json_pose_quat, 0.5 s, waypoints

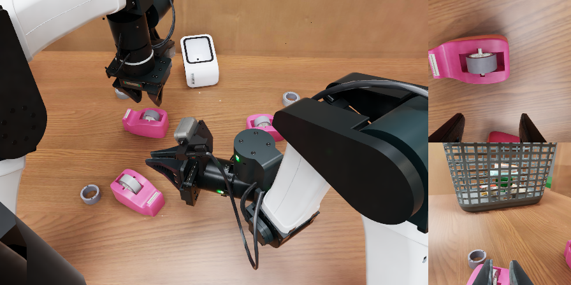R 279 79 120, 27 96 -2, 96 -27 -2, 12. L 427 112 123, 8 1 -100, -24 -97 -2, 40. Camera -22 -31 545, 63 1 -78, 2 -100 0
{"right": {"position": [0.279, 0.079, 0.120], "rotation": [0.429, -0.575, -0.426, -0.552], "gripper": 0.012}, "left": {"position": [0.427, 0.112, 0.123], "rotation": [0.008, -0.992, 0.120, -0.038], "gripper": 0.040}}

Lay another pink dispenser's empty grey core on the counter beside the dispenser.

{"right": {"position": [0.283, 0.085, 0.121], "rotation": [0.426, -0.569, -0.426, -0.560]}, "left": {"position": [0.454, 0.120, 0.077], "rotation": [-0.002, -0.996, 0.072, -0.058], "gripper": 0.039}}
